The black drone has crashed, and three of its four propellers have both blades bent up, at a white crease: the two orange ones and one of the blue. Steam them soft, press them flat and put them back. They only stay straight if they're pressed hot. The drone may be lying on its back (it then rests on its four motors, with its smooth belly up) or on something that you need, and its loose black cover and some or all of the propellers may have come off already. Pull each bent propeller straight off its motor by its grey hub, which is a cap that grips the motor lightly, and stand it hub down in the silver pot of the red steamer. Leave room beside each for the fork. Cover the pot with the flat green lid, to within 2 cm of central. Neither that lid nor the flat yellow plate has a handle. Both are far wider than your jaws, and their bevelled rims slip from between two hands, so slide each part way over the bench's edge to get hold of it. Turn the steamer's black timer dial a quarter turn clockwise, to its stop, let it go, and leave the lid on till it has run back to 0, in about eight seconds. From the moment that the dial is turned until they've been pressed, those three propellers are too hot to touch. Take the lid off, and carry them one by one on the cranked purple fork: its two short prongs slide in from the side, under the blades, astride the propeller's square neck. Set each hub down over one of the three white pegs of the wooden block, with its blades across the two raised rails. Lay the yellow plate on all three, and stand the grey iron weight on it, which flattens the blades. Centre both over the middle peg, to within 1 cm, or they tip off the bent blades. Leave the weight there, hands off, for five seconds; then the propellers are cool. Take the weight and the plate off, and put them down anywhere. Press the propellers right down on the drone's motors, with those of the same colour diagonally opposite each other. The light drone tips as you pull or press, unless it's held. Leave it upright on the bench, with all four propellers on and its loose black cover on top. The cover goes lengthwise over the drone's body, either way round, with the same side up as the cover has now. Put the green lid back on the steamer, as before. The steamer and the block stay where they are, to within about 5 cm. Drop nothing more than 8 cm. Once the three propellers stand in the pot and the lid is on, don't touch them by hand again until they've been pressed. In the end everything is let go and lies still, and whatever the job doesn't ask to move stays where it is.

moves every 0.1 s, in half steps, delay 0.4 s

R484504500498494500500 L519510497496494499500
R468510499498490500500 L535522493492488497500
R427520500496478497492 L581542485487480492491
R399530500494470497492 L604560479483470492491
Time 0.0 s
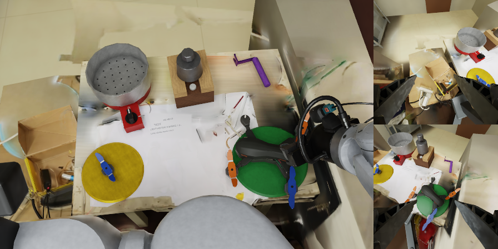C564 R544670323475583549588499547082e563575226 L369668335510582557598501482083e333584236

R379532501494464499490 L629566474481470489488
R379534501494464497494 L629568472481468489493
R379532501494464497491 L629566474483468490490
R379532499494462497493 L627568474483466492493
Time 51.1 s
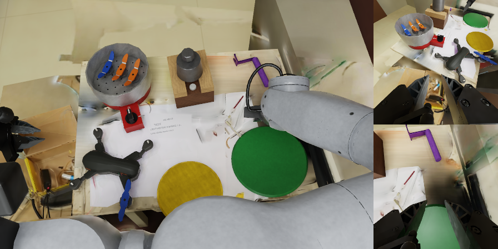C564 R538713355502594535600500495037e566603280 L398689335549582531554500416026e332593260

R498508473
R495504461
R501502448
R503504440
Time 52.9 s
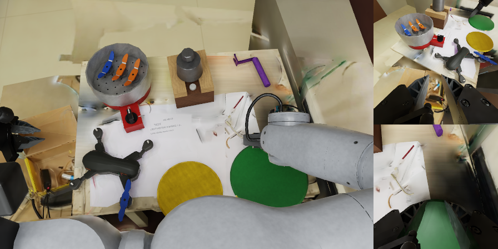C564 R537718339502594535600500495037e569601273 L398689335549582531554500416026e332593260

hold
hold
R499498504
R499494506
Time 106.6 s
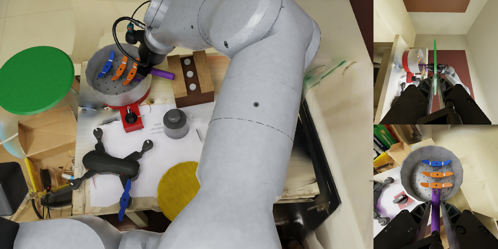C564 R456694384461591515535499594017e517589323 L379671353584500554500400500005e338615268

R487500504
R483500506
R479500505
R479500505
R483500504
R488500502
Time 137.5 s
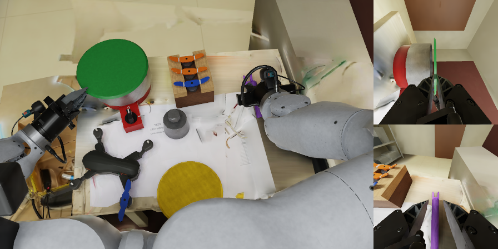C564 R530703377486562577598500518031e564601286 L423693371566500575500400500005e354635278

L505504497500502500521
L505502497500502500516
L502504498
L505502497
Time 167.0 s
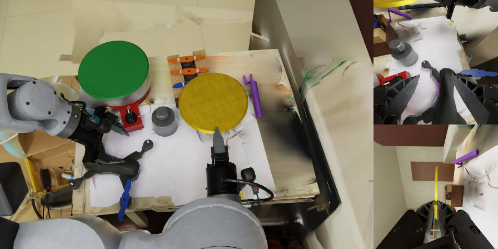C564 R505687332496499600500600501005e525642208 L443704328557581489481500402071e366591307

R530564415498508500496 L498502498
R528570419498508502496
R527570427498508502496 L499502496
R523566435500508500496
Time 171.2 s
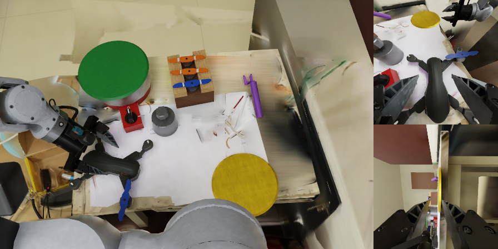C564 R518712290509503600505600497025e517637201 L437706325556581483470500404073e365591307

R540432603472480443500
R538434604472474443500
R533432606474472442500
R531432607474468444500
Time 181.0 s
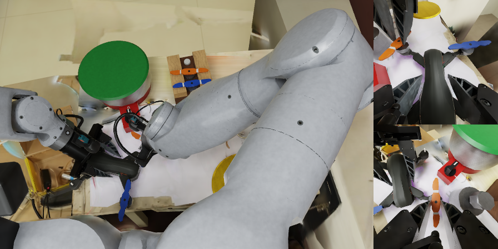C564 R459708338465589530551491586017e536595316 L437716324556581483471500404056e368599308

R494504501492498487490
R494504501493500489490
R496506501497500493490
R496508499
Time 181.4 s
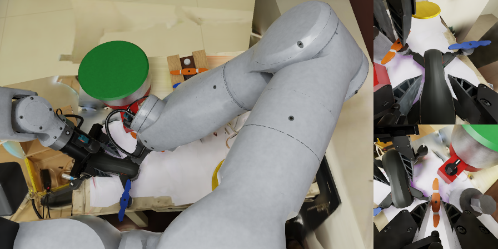C564 R458709338475594524550491586017e532594318 L437716324556581483471500404056e368599308

R498508500
R498508498
R498506498
R500506498
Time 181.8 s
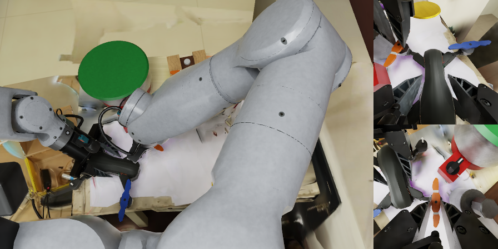C564 R458709339480596522549490587017e528594320 L437716324556581483471500404056e368599308

R500506498
R500506498
R501506496
R501506496
R500506498
R501506496
R501506496
R501506496
R501506496
R500504498 L500500500500500500514
R500502498
R500500498498500498514 L500502500500500500516
R500496500498500498506 L500502500500500500507
R498494502500500500520 L498494500
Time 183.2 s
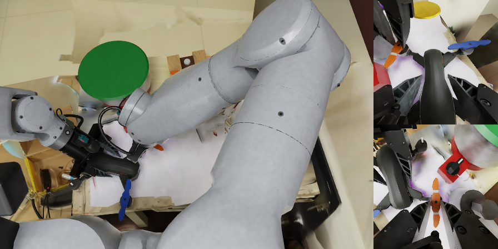C564 R457709339480595522549490587017e528594320 L437716324556581483471500404057e368599308

R497494504500500500514 L498488502
R498478502500500500510 L493464505
R498460502 L489444505
R484462496503496508505 L485432536502492502495
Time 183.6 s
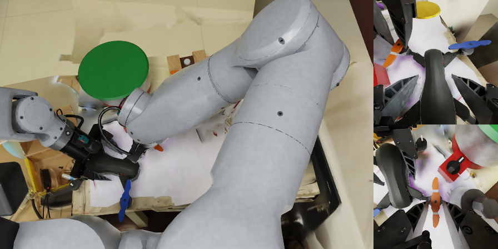C564 R458709339481596521549490587030e528593320 L437716324556581483471500404073e367598308

R471476490502492514505 L483430562501484504495
R463492479499488518509 L484428595503476507490
R459498478501488518507 L486428611503472507492
R460502472501488518510 L490434614505470507488
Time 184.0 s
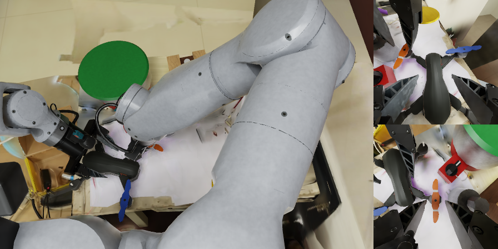C564 R457704338479595522548491587041e529592319 L435708326555582483472499404072e365592307

R462504470501488520507 L495440606505470509491e504484501
R464506473501488520510 L517448595503476507489e519494511
R464506473501488520507 L539452594504480503493
R462504472501488518510 L581478570504488503492
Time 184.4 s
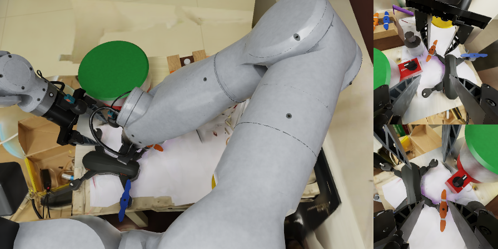C564 R448702334465591521541495591052e530592319 L432695345553585494491498400059e364586306

R462506472501490518507 L616500549506494501495
R464506473503490519509e503532496 L633512531504498499493
R467508473503488519506e505532495 L627512528502496498500
R478512483500494512500 L625512530502496498494
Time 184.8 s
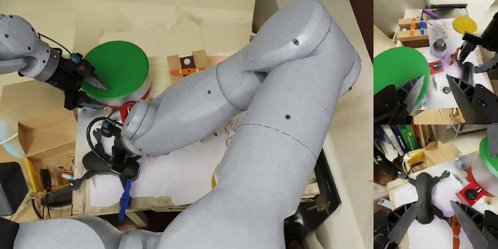C564 R440702330450585519533498594064e531596318 L438687363549587504507500400047e371585309

R489518490 L627512528504496499500
R493510495 L627512528504496501494
R494502497 L627512528502496500495
L592514519e584552494
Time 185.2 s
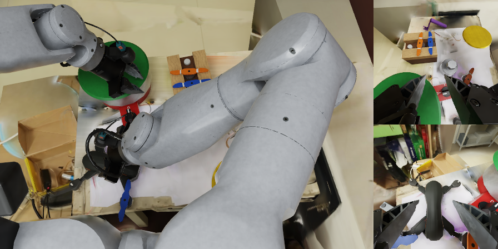C564 R434704326439578518527499596073e531601318 L463689369549587507510503401039e389591315

L555518510e552544491
L521512505
L510504501
hold
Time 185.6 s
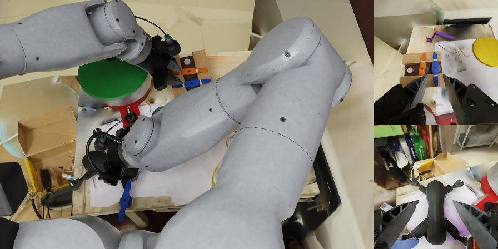C564 R433705325439578517527500596073e530602318 L486692375548587510512505401033e407600317

hold
hold
hold
R500508500 L500508500502498498500
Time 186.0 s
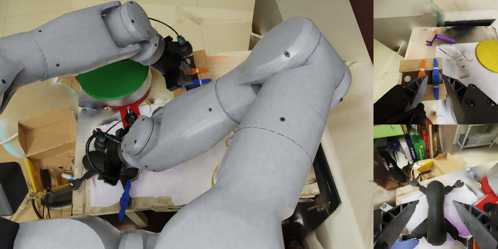C564 R433705325439578517527500596073e530602318 L488694375549587510512505401033e411604316

R500514498500502500500 L500516500502494498500
R503528496 L499526496
R503536496498502500500 L499530496498496500500
R503542496 L498526500
R501540496 L498520500
R503530496 L498510502500500500474
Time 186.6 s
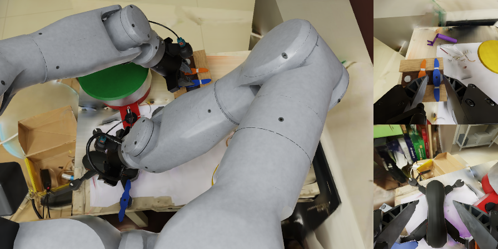C564 R433707325439577518528500596073e529604318 L488696375549586512515505401033e411605316

R503520496 L498504500500500500474
R501510496500500500468 L498502500500500502486
R501506496500500500468 L498502500500500502490
R502502498500500498479 L498502500500500502490
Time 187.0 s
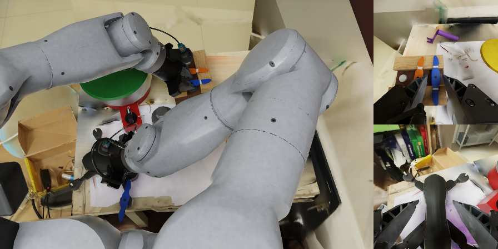C564 R433714325439577518529500596073e527608318 L488700375549586512516505401021e412607315

R502502498500500498486 L498502500500500500490
R502502498500500498486
R502502498500498500486
hold
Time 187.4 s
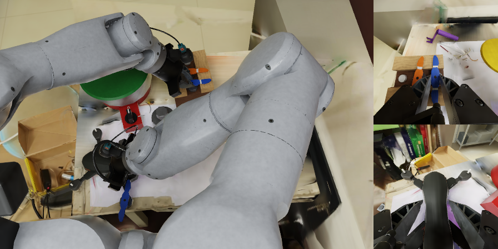C564 R433715325439577518529500596056e527609318 L489700375549586512516505401018e413608315

hold
R504502501
hold
hold
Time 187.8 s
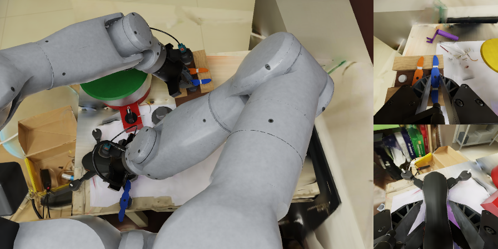C564 R433715325439577518528500596056e526609318 L489700375549586512516505401018e412608315

hold
L498496500
L498490500
L500474502
L501458504
L495446503
L492440501502502498490
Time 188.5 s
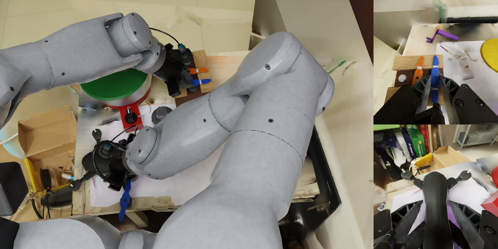C564 R433715325439577518528500596056e527609318 L488700375549586512516505401018e412606316

L452448485501514496490
L414458467499522492490
L382474465497524492490
L382482461497524492490
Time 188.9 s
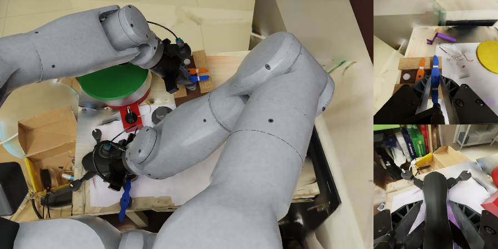C564 R433715325439577518528500596056e527609318 L486692374548587512515505401018e405601316

L386494462497524492490
L389500460497524490490
L390510462499524490490e421508471
L394516465499522490490e430516470
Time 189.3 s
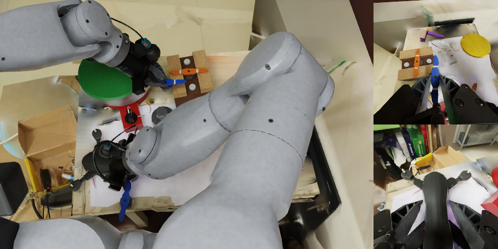C564 R433715325439577518528500596056e527609318 L467687366554584501498503400018e388594316

L396526461498520488490
L393536460500520488490
L394548467499518490490
L405552470499518490490
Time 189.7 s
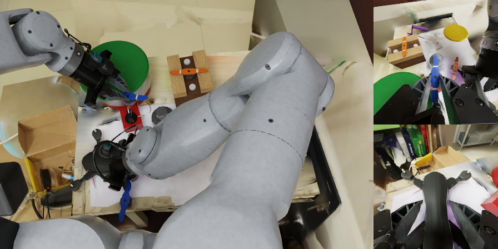C564 R433715325439577518528500596056e527609318 L445689358559580490479503402018e373594311

L442558484499510494490
L475562494
L498540500
L502520502
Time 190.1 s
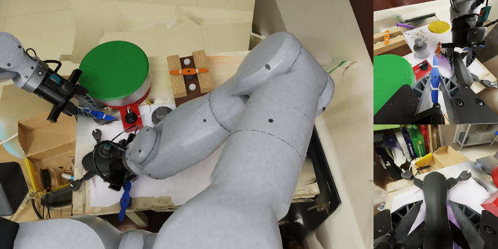C564 R433715325439577518528500596056e527609318 L425698350564574480464505407018e365600306

L503504505
L506500503
L505498505
L503498505
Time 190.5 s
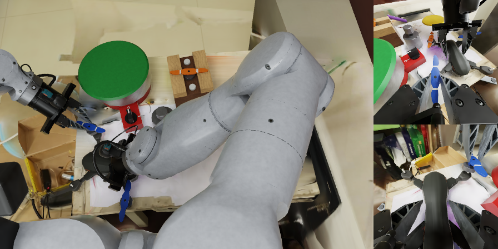C564 R433715325439577518528500596056e527609318 L421707349564574479464504407018e366606306

L503496505
L503496505
L503496505
L504496503
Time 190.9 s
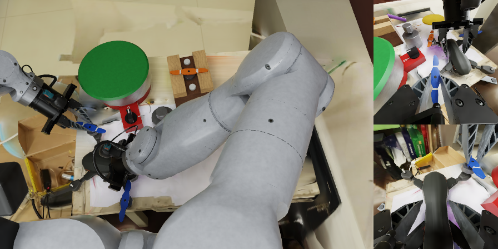C564 R433715325439577518528500596056e527609318 L421707349564574479464504407018e366607306

hold
hold
hold
hold
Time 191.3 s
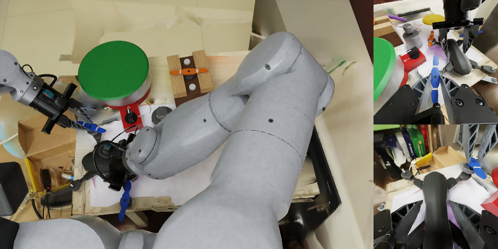C564 R433715325439577518528500596056e527609318 L422707349564574479464505407018e366607306

L500500498
L499502496502498500490
L497504493
L495504491500498502490
L497508493
L499512496
L501512496
L503510494
